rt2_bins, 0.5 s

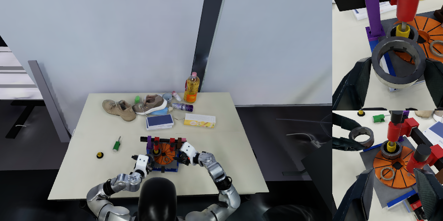R 311 -68 208, 35 79 -50, 92 -39 3, 44. L 300 75 143, 87 -23 -44, -25 -97 1, 56. Camera -84 -17 987, 66 2 -75, 7 -100 3

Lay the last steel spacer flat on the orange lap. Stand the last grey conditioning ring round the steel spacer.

0 162 122 131 129 128 160 123 131 85 128 129 129 112 212
